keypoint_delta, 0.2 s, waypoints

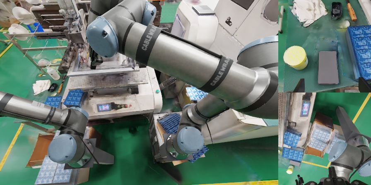R -198 353 372, -39 91 -18, 42 0 -91, 1. L -962 821 353, 0 82 58, 100 0 0, 87. Camera 998, 2 83 56, 100 -2 0

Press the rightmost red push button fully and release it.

R492512505504502498500502506 L500500500504500500495500500
